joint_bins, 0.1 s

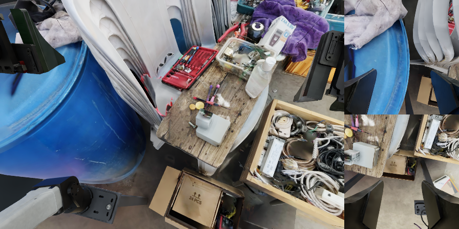R joints 24 83 93 -74 8 29, 277 -201 253, 46 5 -89, -9 -99 -11, 61. L joints 17 59 75 -52 13 9, 276 364 305, 82 1 -57, 1 -100 0, 87. Camera 62 0 558, 42 18 -89, 20 -97 -10

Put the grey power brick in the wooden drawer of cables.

133 130 127 130 130 133 177 128 128 128 128 128 128 255
